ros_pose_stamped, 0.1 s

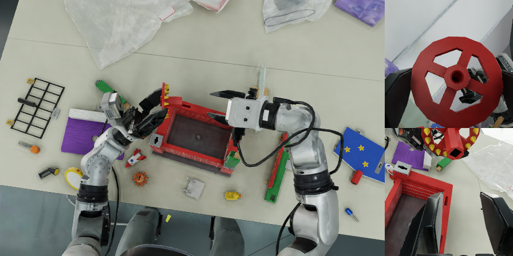R 353 -23 196, 17 90 -40, 92 0 38, 34. L 343 78 196, 57 -65 50, -75 -16 65, 76. Camera 141 -16 837, 24 4 -97, 17 -98 0
right_pose: {position: {x: 0.3532, y: -0.0225, z: 0.1964}, orientation: {x: -0.512, y: -0.661, z: -0.487, w: 0.252}}
right_gripper: {position: 0.0340}
left_pose: {position: {x: 0.3430, y: 0.0778, z: 0.1956}, orientation: {x: 0.499, y: -0.001, z: 0.576, w: 0.647}}
left_gripper: {position: 0.0757}

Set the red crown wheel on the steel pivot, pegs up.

right_pose: {position: {x: 0.3464, y: -0.0030, z: 0.2031}, orientation: {x: -0.480, y: -0.686, z: -0.486, w: 0.252}}
right_gripper: {position: 0.0339}
left_pose: {position: {x: 0.3388, y: 0.0746, z: 0.1977}, orientation: {x: 0.489, y: 0.001, z: 0.575, w: 0.656}}
left_gripper: {position: 0.0347}
